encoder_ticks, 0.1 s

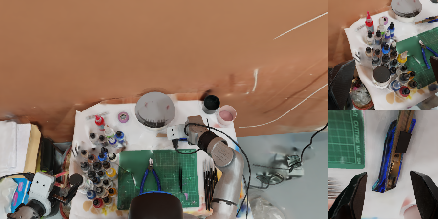R joints -92 -34 107 29 38 28 49, 348 -115 60, 8 0 -100, 99 8 8, 47. L joints 48 64 104 -35 -70 76 -55, 160 276 278, 73 -34 -59, -40 -92 3, 82. Camera 14 -6 1121, 39 -1 -92, -2 -100 0
1004,1666,3266,2382,2483,2365,2607,47,2599,2774,3229,1649,1248,2914,1420,82

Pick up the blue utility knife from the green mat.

1010,1661,3262,2415,2490,2361,2619,48,2599,2774,3229,1649,1248,2914,1420,82
